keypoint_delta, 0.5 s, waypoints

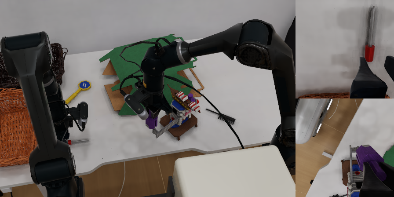R 16 802 610, -1 100 0, -67 0 74, 17. L -285 945 610, 0 100 0, 12 -1 -99, 36. Camera 989, 0 77 64, 100 0 0

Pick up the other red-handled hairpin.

R505511502489500511511501486 L503521501501501505499501495
